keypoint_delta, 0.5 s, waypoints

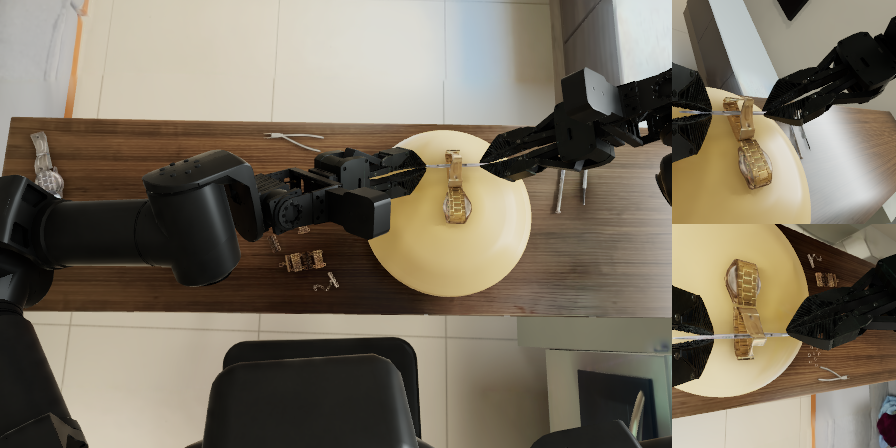R 237 745 247, -64 76 -4, -2 4 100, 4. L 132 735 237, 79 51 33, 1 54 -84, 3. Camera 840, 2 98 20, 100 -2 0

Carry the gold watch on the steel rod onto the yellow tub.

R500500500500500478500501522 L500500500500498503500503495
